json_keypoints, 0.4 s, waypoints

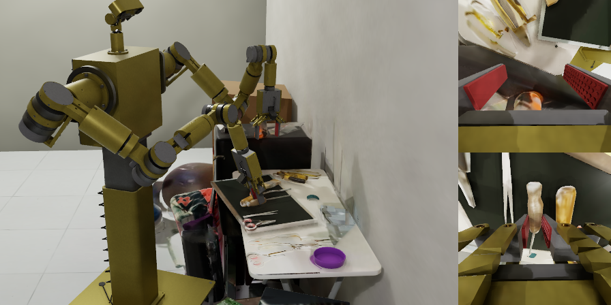R 491 50 61, 20 28 -94, -80 60 0, 19. L 413 425 156, -2 -1 -100, -70 -71 2, 83. Camera 983 -1618 864, -32 88 -34, 94 34 0
{"right": {"points": [467.1, 16.5, 173.4, 507.2, 38.1, 60.6, 475.6, 61.7, 60.8]}, "left": {"points": [415.1, 425.9, 276.3, 376.5, 388.3, 157.4, 448.7, 461.7, 155.3]}}

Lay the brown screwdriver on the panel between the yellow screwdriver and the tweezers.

{"right": {"points": [470.2, 13.6, 163.4, 502.6, 40.8, 50.7, 486.7, 52.8, 50.7]}, "left": {"points": [413.0, 425.5, 274.4, 374.3, 387.9, 155.5, 446.5, 461.4, 153.3]}}
